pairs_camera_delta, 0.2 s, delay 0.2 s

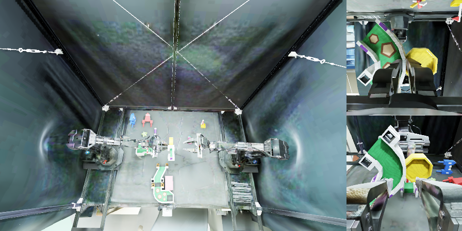R 72 197 995, -99 4 14, 2 -90 43, 31. L -34 206 1016, 97 12 19, 2 -90 44, 5. Camera 1226, 2 -45 -90

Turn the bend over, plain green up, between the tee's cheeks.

R: position x=-5 y=+7 z=+8 rotation rx=-0.8 ry=+1.0 rz=-1.2 grip=+1 | L: position x=+2 y=+2 z=+3 rotation rx=-0.1 ry=-0.1 rz=+0.1 grip=-5
